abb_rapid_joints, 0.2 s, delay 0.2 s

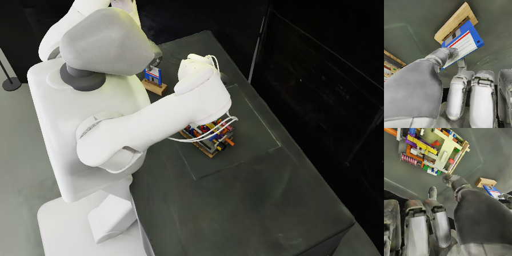R joints 132 -15 -43 105 -41 5 -39, 427 5 212, -7 -8 -99, -100 -5 8, 24, tips -48 -79 197, -45 -110 197, -27 -77 97, -8 -80 92, 11 -86 81. L joints 141 -8 -102 132 -19 -48 -22, 334 332 126, -4 18 -98, 82 56 7, 4, tips -42 86 190, -44 98 189, -27 78 98, -5 79 94, 13 85 84. Camera -59 -776 1223, 29 53 -80, 89 -46 1
T_ROB_R: MoveAbsJ [131.7,-14.6,-42.6,105.4,-41.0,4.8,-39.5], vmax, fine, tool0;
T_ROB_R: g_MoveTo 24.1;
T_ROB_R: Set_thumb [-48.4,-79.1,197.4];
T_ROB_R: Set_index [-44.8,-109.7,196.7];
T_ROB_R: Set_middle [-27.2,-76.9,96.7];
T_ROB_R: Set_ring [-7.6,-79.5,91.6];
T_ROB_R: Set_little [11.3,-86.4,81.4];
T_ROB_L: MoveAbsJ [141.5,-8.1,-102.3,131.5,-19.0,-48.2,-22.4], vmax, fine, tool0;
T_ROB_L: g_MoveTo 4.3;
T_ROB_L: Set_thumb [-41.7,86.3,189.9];
T_ROB_L: Set_index [-43.6,98.3,188.8];
T_ROB_L: Set_middle [-26.6,77.8,98.5];
T_ROB_L: Set_ring [-5.4,79.4,93.7];
T_ROB_L: Set_little [12.5,85.4,84.2];

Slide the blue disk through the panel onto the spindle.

T_ROB_R: g_MoveTo 27.2;
T_ROB_R: Set_thumb [-48.0,-79.8,197.1];
T_ROB_R: Set_ring [-7.5,-79.5,91.7];
T_ROB_L: MoveAbsJ [144.6,-11.0,-101.5,130.6,-16.5,-42.4,-20.5], vmax, fine, tool0;
T_ROB_L: g_MoveTo 0.0;
T_ROB_L: Set_thumb [-41.8,86.3,190.0];
T_ROB_L: Set_index [-43.7,98.4,188.8];
